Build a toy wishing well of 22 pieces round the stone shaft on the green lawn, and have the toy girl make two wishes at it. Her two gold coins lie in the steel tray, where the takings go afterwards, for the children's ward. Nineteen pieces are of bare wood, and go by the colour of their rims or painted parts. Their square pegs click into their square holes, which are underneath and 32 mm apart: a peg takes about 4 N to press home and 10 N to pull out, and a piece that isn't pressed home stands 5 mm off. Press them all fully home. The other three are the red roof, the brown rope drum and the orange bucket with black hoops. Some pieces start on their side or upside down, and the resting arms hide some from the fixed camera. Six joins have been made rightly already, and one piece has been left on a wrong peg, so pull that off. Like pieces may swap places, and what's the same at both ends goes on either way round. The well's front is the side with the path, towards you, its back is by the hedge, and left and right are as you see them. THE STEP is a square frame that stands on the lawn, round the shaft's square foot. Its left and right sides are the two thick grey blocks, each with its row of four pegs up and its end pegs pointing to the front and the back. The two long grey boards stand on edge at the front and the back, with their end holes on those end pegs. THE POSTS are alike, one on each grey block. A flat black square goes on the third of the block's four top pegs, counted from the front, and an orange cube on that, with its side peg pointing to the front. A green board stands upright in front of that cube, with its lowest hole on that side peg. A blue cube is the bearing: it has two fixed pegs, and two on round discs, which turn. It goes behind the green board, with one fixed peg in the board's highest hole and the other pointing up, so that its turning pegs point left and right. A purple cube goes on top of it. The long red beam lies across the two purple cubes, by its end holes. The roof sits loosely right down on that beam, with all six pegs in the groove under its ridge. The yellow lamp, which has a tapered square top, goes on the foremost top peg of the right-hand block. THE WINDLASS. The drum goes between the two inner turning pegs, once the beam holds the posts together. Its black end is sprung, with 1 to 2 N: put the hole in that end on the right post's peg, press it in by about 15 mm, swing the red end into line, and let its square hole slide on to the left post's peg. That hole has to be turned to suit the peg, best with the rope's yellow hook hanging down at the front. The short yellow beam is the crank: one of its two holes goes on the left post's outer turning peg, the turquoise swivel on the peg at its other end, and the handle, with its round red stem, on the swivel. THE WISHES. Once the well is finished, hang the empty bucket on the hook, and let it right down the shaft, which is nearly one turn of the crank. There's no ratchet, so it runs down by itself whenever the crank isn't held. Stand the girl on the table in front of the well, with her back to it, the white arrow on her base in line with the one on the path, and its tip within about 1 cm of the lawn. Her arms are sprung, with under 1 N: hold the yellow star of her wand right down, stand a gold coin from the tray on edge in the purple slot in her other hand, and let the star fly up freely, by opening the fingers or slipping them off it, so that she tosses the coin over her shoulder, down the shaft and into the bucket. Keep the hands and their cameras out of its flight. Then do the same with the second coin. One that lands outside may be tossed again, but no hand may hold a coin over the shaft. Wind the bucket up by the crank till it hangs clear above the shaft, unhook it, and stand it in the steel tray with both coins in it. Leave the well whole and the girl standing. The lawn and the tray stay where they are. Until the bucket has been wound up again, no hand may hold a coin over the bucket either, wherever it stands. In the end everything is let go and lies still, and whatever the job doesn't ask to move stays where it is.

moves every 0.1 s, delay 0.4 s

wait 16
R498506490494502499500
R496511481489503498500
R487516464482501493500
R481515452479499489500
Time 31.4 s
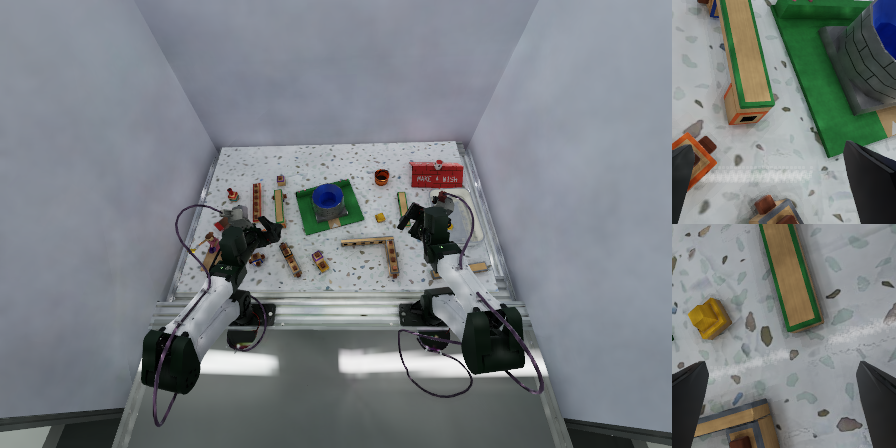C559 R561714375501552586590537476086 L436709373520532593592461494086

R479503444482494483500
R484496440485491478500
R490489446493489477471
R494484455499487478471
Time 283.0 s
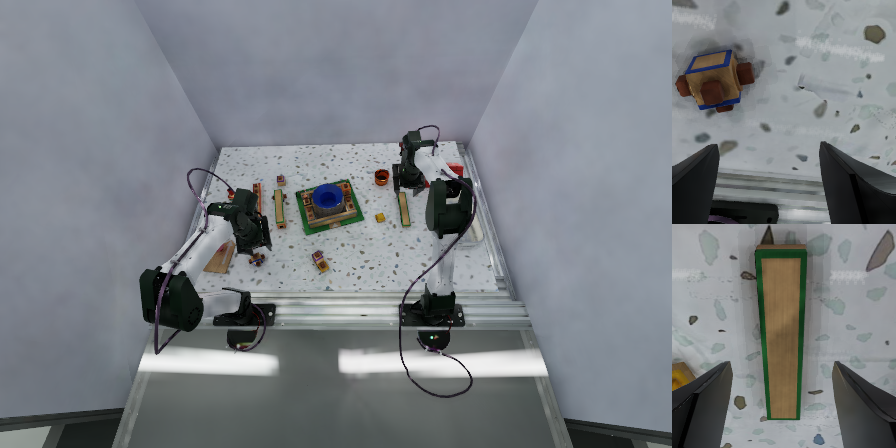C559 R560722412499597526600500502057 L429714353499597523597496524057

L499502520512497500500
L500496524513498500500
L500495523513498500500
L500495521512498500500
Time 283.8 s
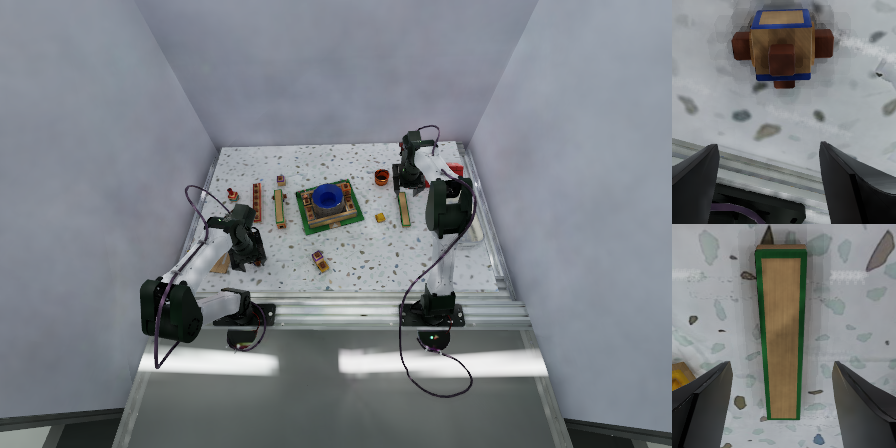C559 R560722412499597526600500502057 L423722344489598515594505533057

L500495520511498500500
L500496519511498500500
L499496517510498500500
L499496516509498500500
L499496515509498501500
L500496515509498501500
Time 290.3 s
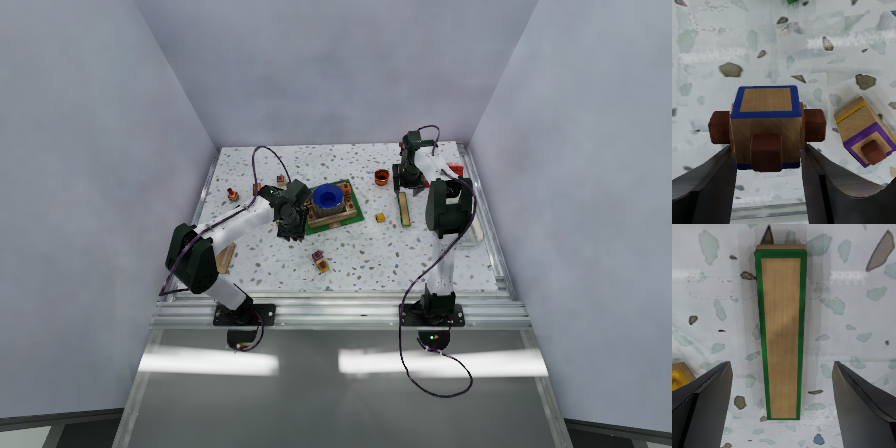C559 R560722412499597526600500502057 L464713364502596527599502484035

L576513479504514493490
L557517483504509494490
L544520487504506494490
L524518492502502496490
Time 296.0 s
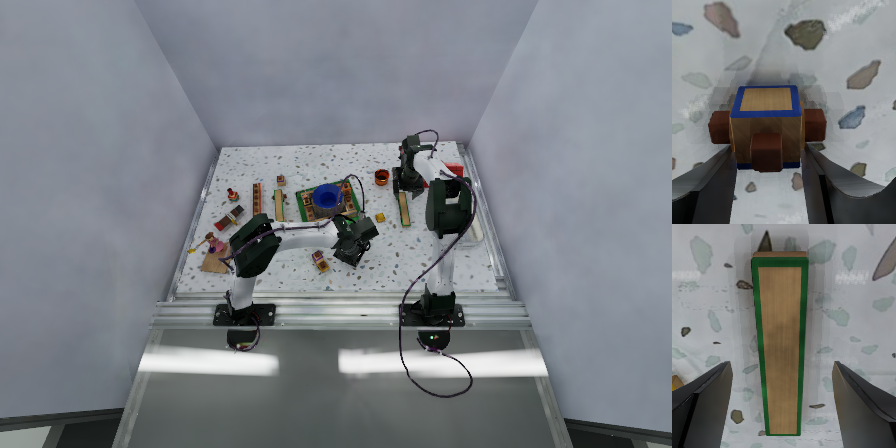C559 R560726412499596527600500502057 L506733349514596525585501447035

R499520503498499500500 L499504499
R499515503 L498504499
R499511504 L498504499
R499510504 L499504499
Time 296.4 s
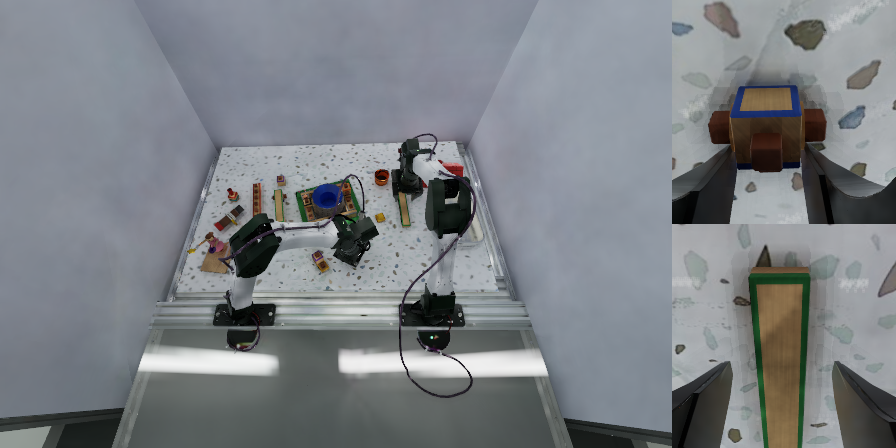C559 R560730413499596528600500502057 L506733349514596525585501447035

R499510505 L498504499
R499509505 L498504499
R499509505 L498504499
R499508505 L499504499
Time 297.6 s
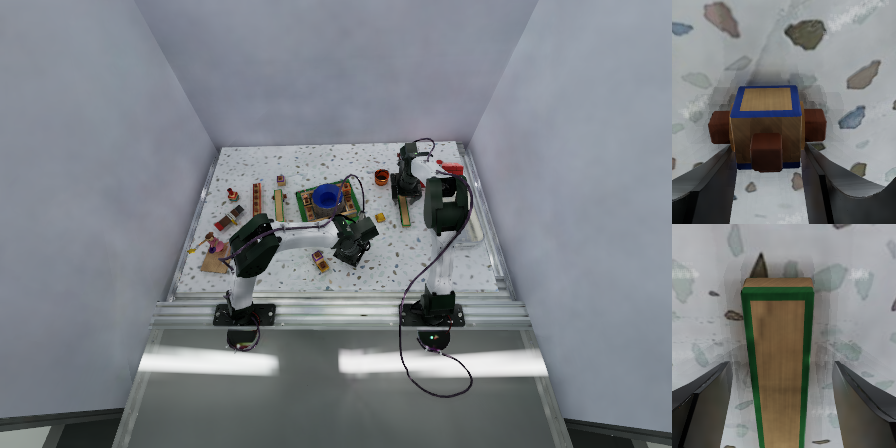C559 R560735412499597525600500502057 L506733349514596525585501447035

R499497507 L499504499
R499497506 L499504499
R499499504 L499504499
R499500502 L499504499
L499504499
L499504499
R500501501500500501460 L499504499
R500501501500500501460 L499504499
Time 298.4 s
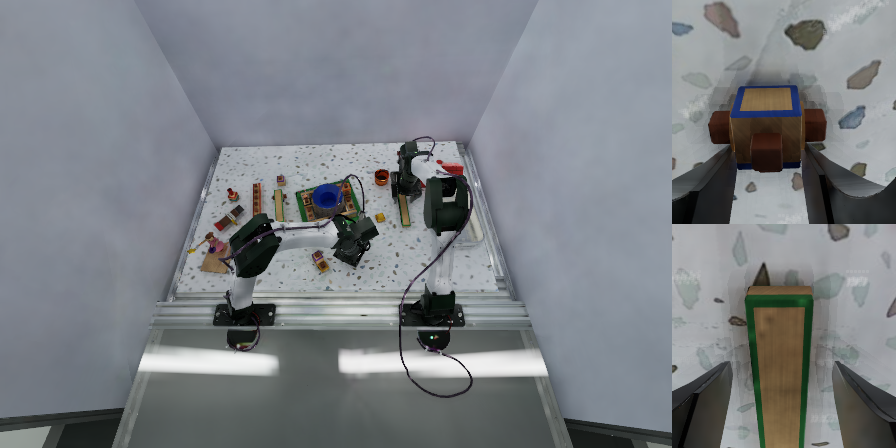C559 R560734413499596527600500502057 L506733349514596525585501447035

R499501500500500501460 L498504499
R499500500500500500469 L499504499
R499500500500500500469 L499504499
R500500500500500500469 L499504499
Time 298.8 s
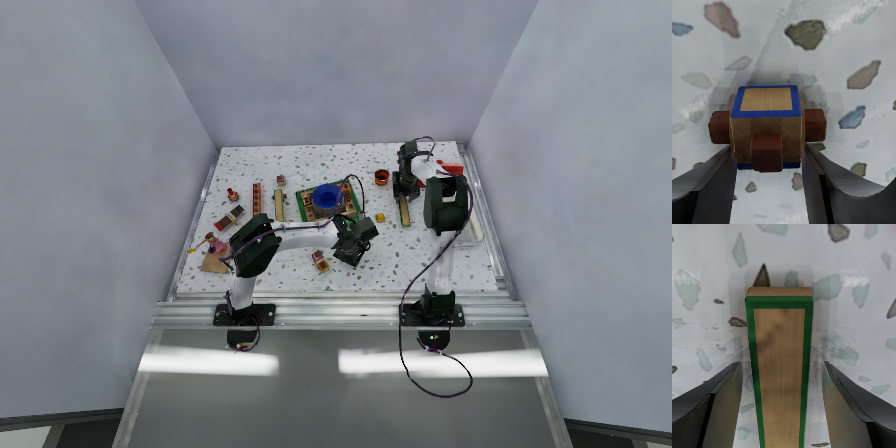C559 R560734414499596527600500502038 L506733349514596525585501447035

L499504499
L499504499
L499504498
L499504499
L499504499
L498504499
L499504499
L499504499
L499503499
L499502500500501501490
L499501500
L499501500500500500490
L499500501500500500521
L499500501500500500521
L499501500500500500520
hold
L500497501
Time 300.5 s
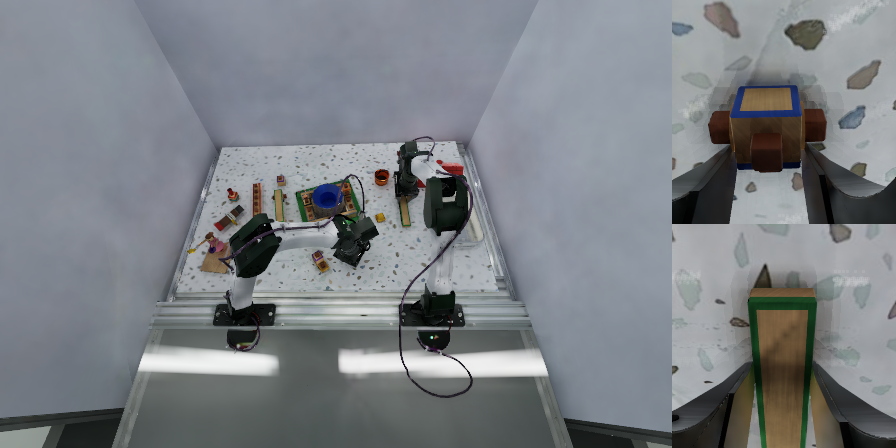C559 R560734414499596527600501502031 L506733349514596525585501447035

L500497501
L501497501
L501497501
L501497501
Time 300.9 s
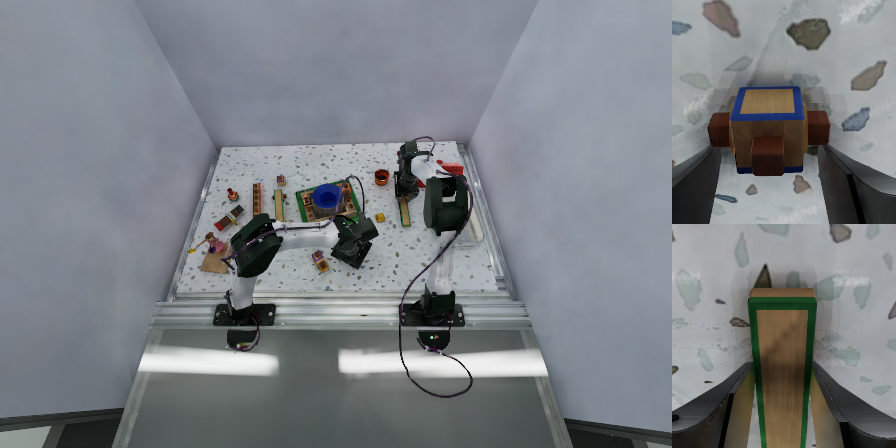C559 R560734414499596527600501502031 L506734349513596525585502447055

L496483501500499500500
L493469500500499501500
L487454500498498502500
L486439502498498502500
R500486496499498500490 L479434521497494501500
R501471492497496499490 L468437537496490502500
R491458484496482498490 L453447555494484502500
R482451475494470496490 L444456561493482503500
R472457465493458495490 L438466557492482503500
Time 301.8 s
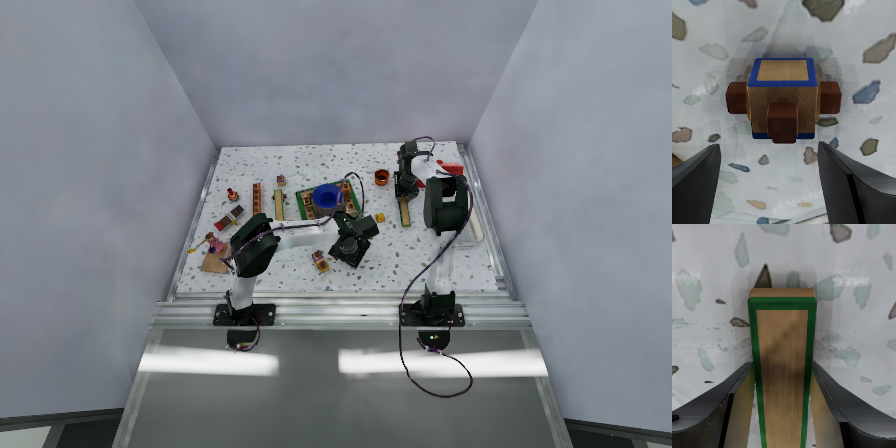C559 R560734414499596527600501502031 L503728348507597522585505447055

R461458459494449495490 L437473552491483503500
R459462456495445496490 L433481545489483502500
R462466455496445496490 L430483542489483501500
R466472455496445497490 L426484538490483499500
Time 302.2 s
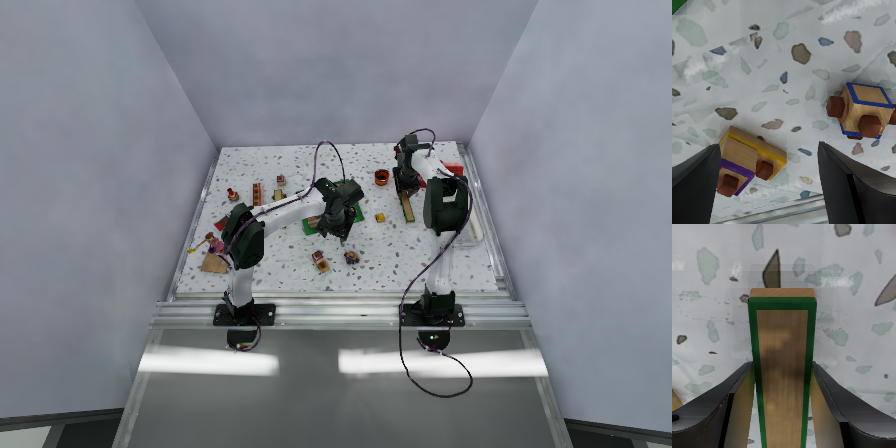C559 R559726413498597524599498517031 L492714368503598520593504464055

R469477453495446497490 L425484536491483498500
R470482450494445497490 L429488530493484497500
R470484449494445497490 L435492528495485496500
R471485448495445498490 L449504519497488497500
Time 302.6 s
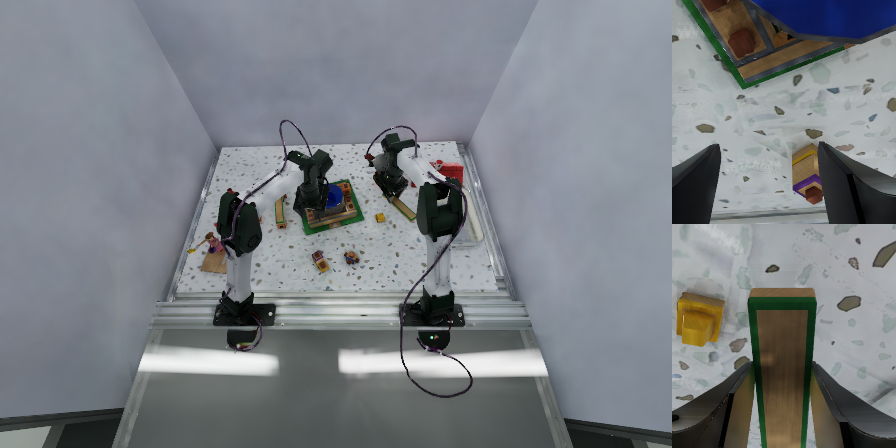C559 R545718405491598517577496563031 L471711387498599512599504486055

R472485448495445500490 L461512514498491497500
R474486447495445501490 L479516503498496498500
R475487447495445501490 L491519494497499498500
R475490445495445502490 L499513493497501498500
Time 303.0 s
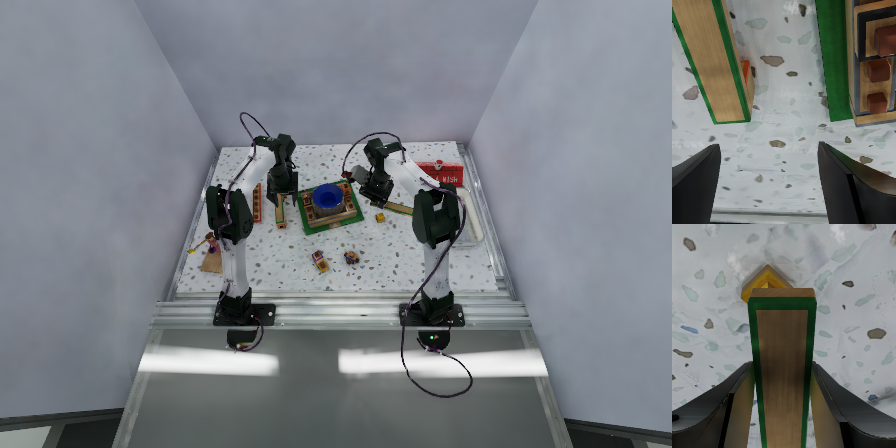C559 R534714396486599509535496594031 L447711400497600506600503507055

R476492444495445502490 L502504497
R477494443495446503490 L502496502502501498500
R479496444495447504490 L502495501
R480500447496451505490 L501495500
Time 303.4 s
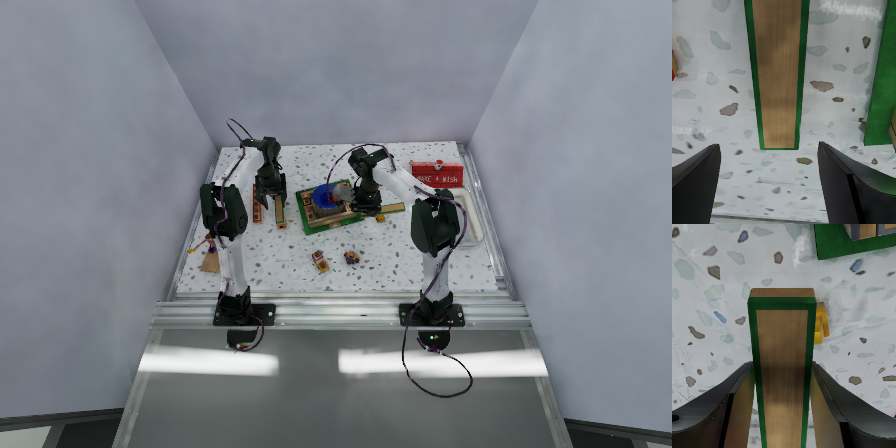C559 R524711385484599500483497598031 L438717400496600501599504514055

R482504451497456505490 L501495499
R487515459497467504490 L501495498
R491524468498476503490 L501495498
R500527475496487501490 L501495498
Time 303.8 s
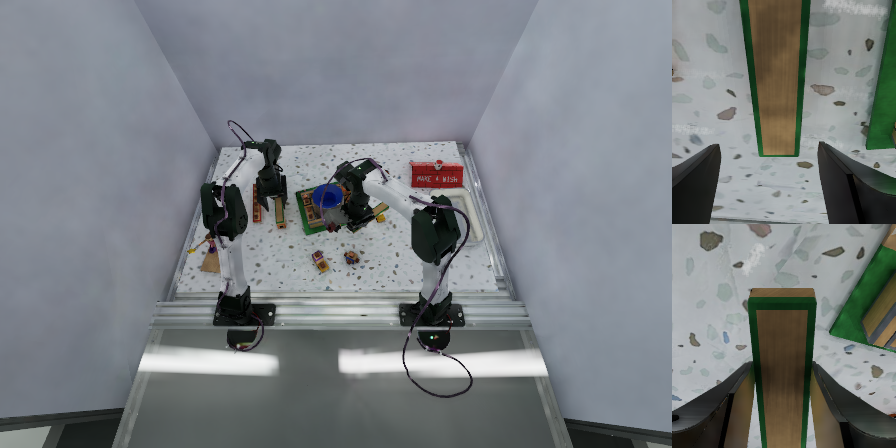C559 R514711373484598490436497577031 L438718401497600501599503514055

R507525478495494499490 L501495498
R507513483496498499490 L501495498
R506506485496499499490 L501495498
R505501487497499500490 L501495498
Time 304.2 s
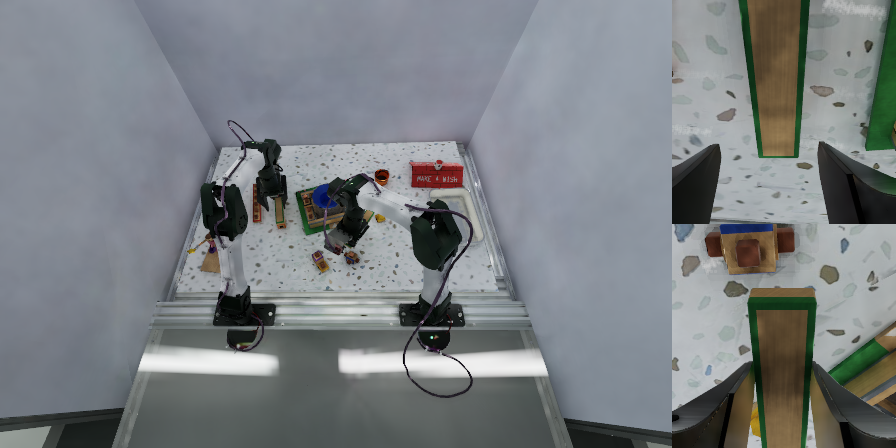C559 R509716363486598483415497552031 L438718401497600501599503514055

R505500487497499500490 L501495498
R506500486496499499490 L501495498
R506500485496499499490 L500495498
R507499485496499499490 L500495498
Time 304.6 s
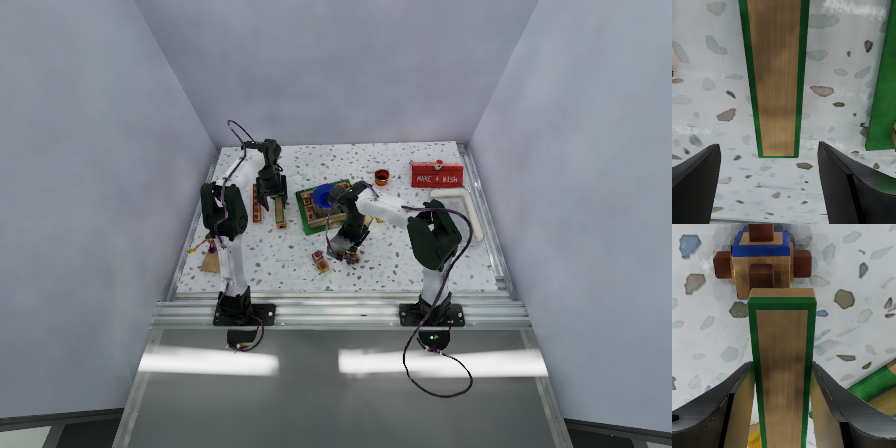C559 R509721362487598482414498550031 L438718401497600501599503514055

R507499485496499499490 L500496498
R507499485496499499490 L499495498
R507499485496499499490 L499495498
R507499485496499499490 L499495498
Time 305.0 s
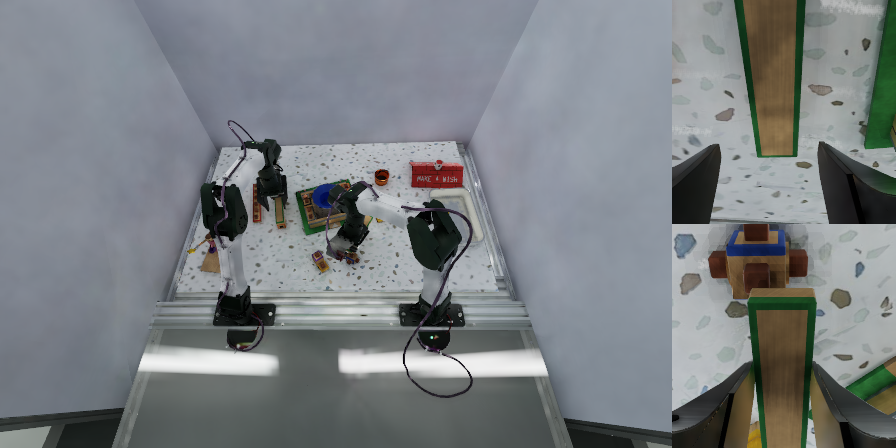C559 R509721362487598482413497550031 L438718401497600501599502513055

R506499486496499499490 L499495498
R504497490 L499495498
R503497493 L499495499
R503499495 L500495499
R503499495 L500495500
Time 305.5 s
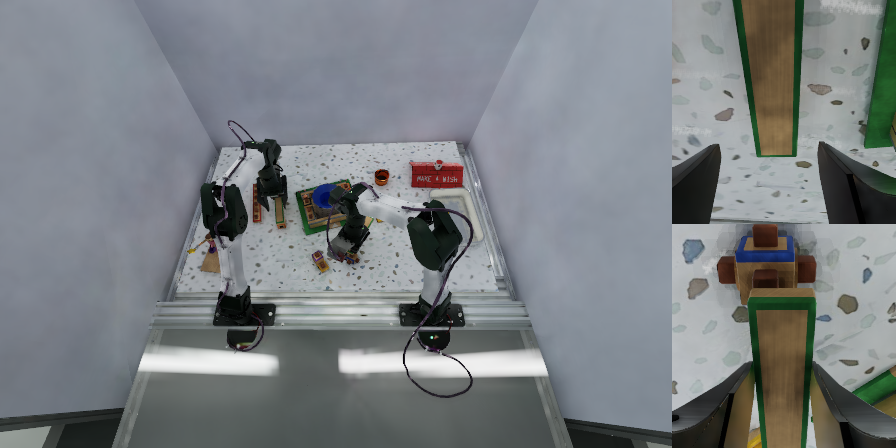C559 R510722361487597481413498550031 L439718401498600501599502513055

R503499495 L500496500
R503499496 L500496500
R503499496 L500496500
R503499496 L500495500
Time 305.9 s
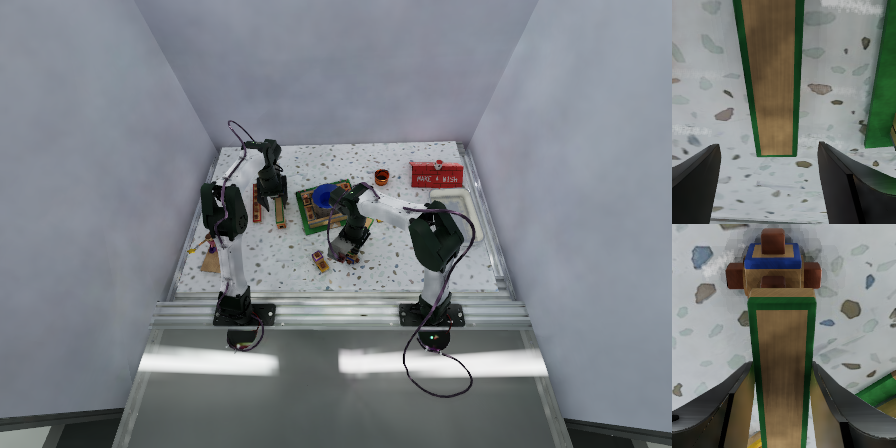C559 R510721360487597480413498549031 L439718400498600501599502513055

R503499496 L500495501
R503499496 L500495501
R503499496 L500495501
R502499497 L500495501
R501499498 L500495501
L500495501
L500496501
L500498500
hold
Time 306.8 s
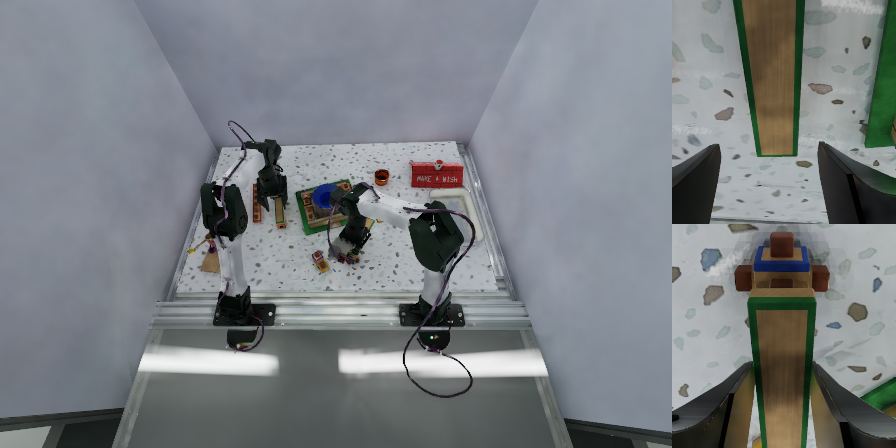C559 R510721359488597479413500549031 L439718400498600501599502513055

hold
hold
hold
R499504499499501500490
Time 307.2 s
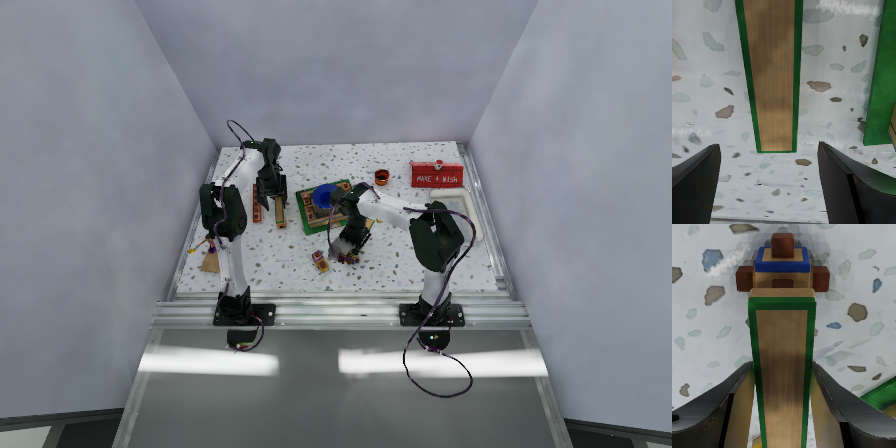C559 R510721359487597479413500549031 L439717400498600502599502513055

R498506497497502500490
R499508497497502500490
R499509499497502499490
R500511499497501498490
R500511501498501498490
R500513500497501497490
R500515500497502497490
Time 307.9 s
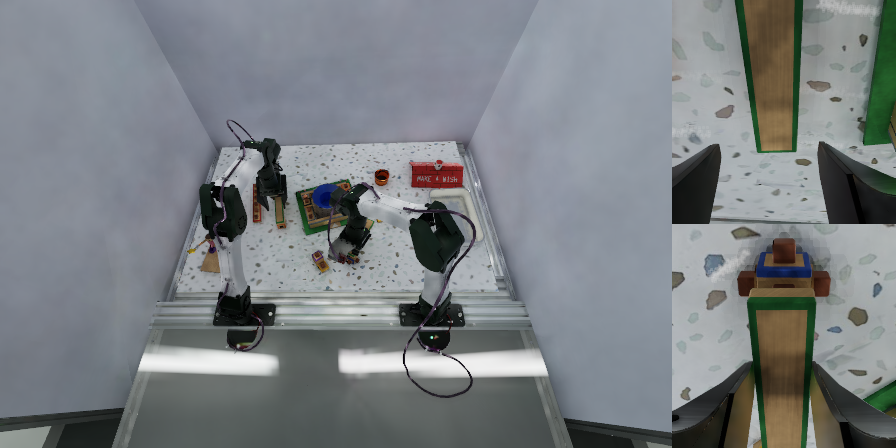C559 R510721358487597477413500549031 L439717400498600502599502513055

R501517500496502496490
R501518500496501496490
R502517500497501496490
R502516501497501496490
R502514501498502496490
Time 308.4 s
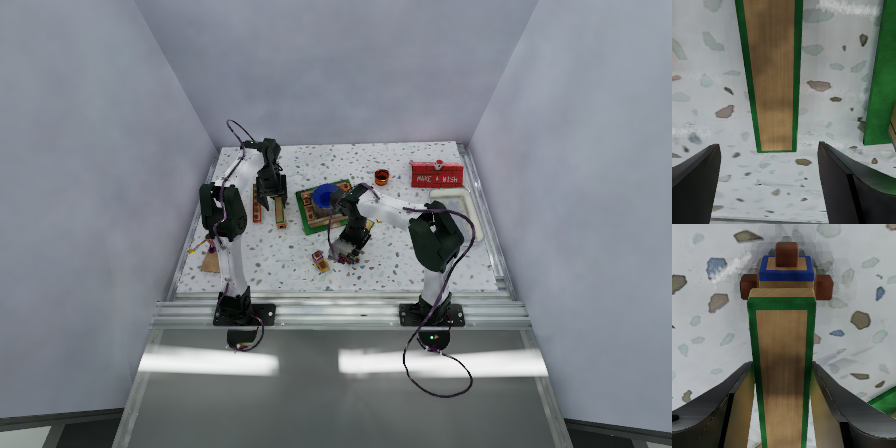C559 R510722358487596477413501549031 L439717400498600502599502513055

R501513502498502497490
R501512502498502497490
R501512502498501497490
R501513502498501497490
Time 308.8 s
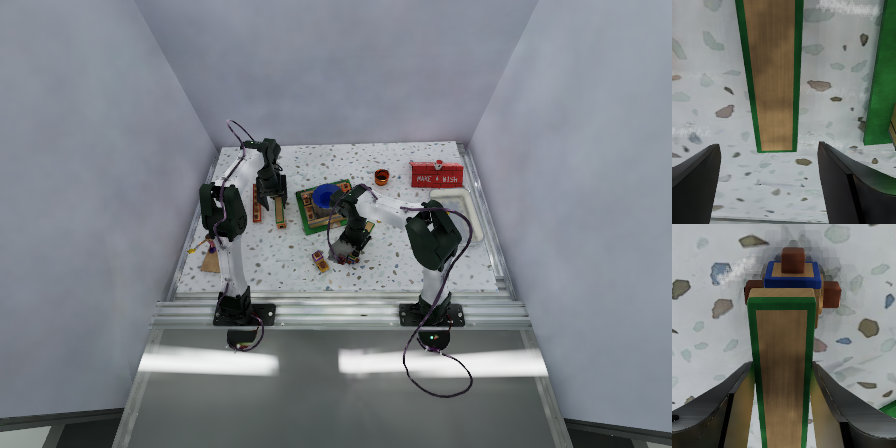C559 R511724357489596475413503549031 L439717400498600502599502513055

R501513502498501497490
R501512502498502497490
R501512502498502497490
R501513502498502497490
R501512502498501497490
R501512502498501497490
R501513502498501497490
R501512502498502497490
R501512502498502497490
R501512502498502497490
R501512502498501497490
R501513502498501497490
R499505503500501499490
R497498503501501501490
R497493504503501502490
R496488505504501504490
R496489505504501504490
R496489505504501503490
R497494504503501502490
R497498503501501501490
R497498504
R498498504
R497498503
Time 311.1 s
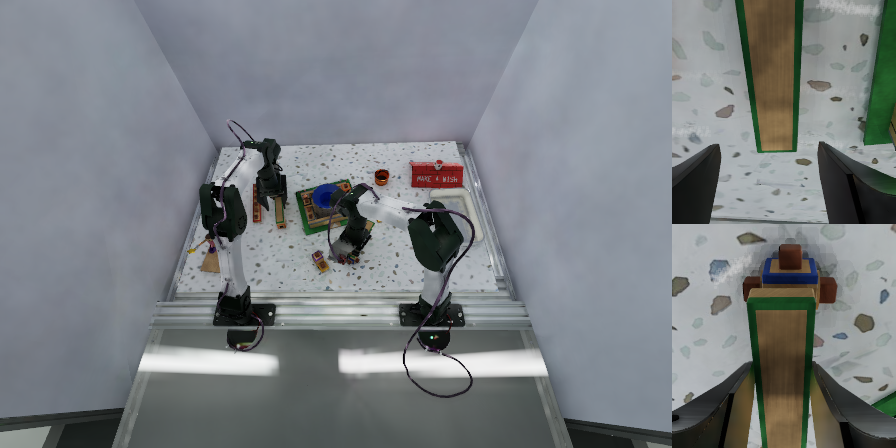C559 R511722357488596476413501549031 L439717400498600502599502513055

R497498504
R497498504
R497498504
R497498504
R498498504
R498498503
R498498503
R497498503
R498498503
R498498503
R497498503
R497498503
R497498503
R497498503
R497498504
R498498504
R497498503
R497498503
R497498503
R497498503
R497498504
R498498503
R498499503
R499500502
R499500502
R499503503501501500490
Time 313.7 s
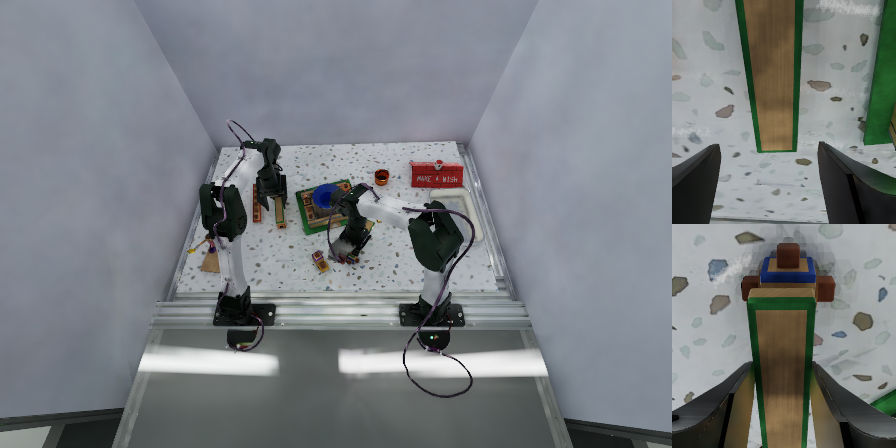C559 R510722358487596476413501550031 L439717400498600502599502513055

R499506504
R499506503
R500506501
R502508500499500498490
R503510499499500497490
R504511498498500496490
